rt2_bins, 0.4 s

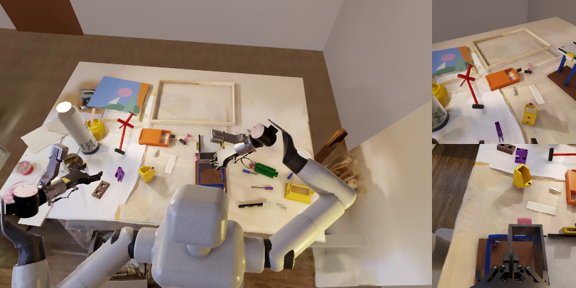R 357 -13 224, -7 71 -70, 99 11 1, 5. L 261 441 267, 76 -29 -58, -37 -93 -3, 71. Camera -195 -36 1152, 57 1 -82, 6 -100 3

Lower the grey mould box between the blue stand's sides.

0 128 126 126 128 130 126 255 128 128 128 128 128 128 0
